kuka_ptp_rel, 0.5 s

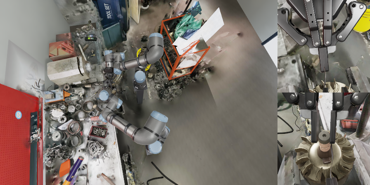R joints -102 -73 -138 -61 141 -96, 313 -341 1063, 15 77 -62, 99 -15 5, 2. L joints -132 -106 -97 -46 62 57, 312 -284 1097, -8 -55 -83, -97 24 -7, 18. Camera 125 226 2312, -6 -31 -95, -98 19 0

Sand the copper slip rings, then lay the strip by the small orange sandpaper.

R: PTP_REL {A1 -1.86, A2 0.42, A3 -0.12, A4 0.63, A5 -0.04, A6 2.05}
R: GRIP(0.0)
L: GRIP(0.3)
